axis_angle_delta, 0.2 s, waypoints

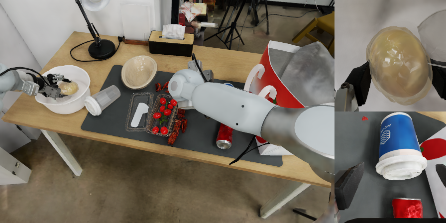R 722 -112 106, 60 -39 -70, -4 -89 46, 87. L 684 541 45, 60 -24 -76, -71 26 -65, 59. Camera 136 -28 753, 58 12 -80, 20 -98 0

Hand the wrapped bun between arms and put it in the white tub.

right position: 0.0 0.0 0.0; gripper: 8.7
left position: 0.0 0.1 -0.6; rotation: -0.06 1.00 -0.01 0.4; gripper: 6.0
